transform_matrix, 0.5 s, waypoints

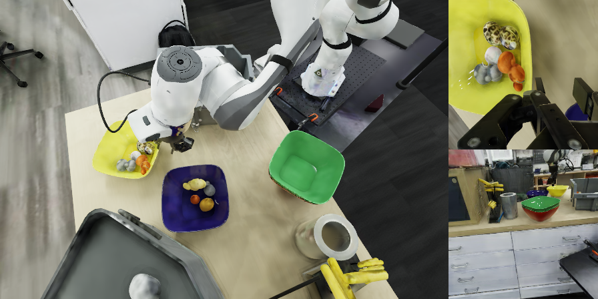R 752 -102 143, 20 -26 -95, -51 79 -32, 38. Camera 818 226 703, -30 -32 -90, -73 69 0
matrix: -0.835 -0.513 0.199 0.752 -0.550 0.795 -0.258 -0.102 -0.026 -0.324 -0.946 0.143; gripper: 0.038

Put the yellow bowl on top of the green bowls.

matrix: -0.828 -0.524 0.199 0.771 -0.561 0.772 -0.300 -0.121 0.004 -0.360 -0.933 0.138
